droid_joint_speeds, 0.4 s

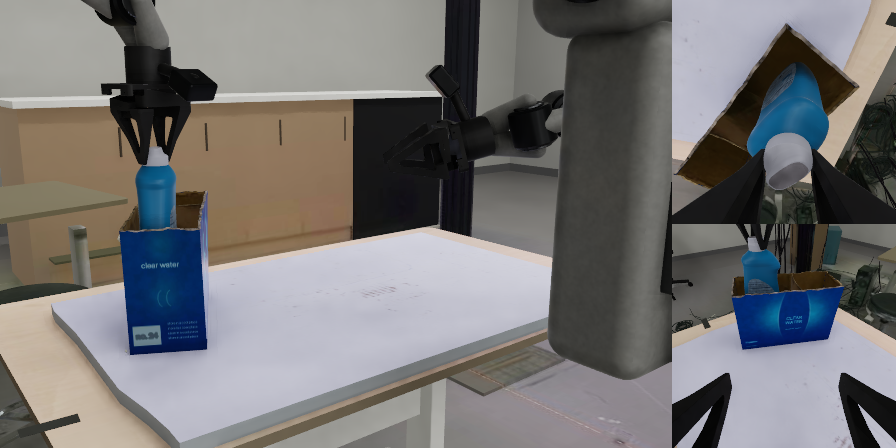R joints -28 77 -64 -135 41 -10 1, 373 -37 230, 56 79 -26, 82 -58 0, 77. L joints -72 35 -56 -50 -34 -71 -66, 512 253 247, 2 0 -100, -24 97 -1, 32. Camera -319 560 345, 79 -57 -22, -58 -81 0

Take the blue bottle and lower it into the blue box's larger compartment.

[0.00, 0.00, 0.00, 0.00, 0.00, 0.00, 0.00, 0.14, 0.22, -0.01, 0.10, -0.06, -0.31, 0.11, 0.18, 1.00]
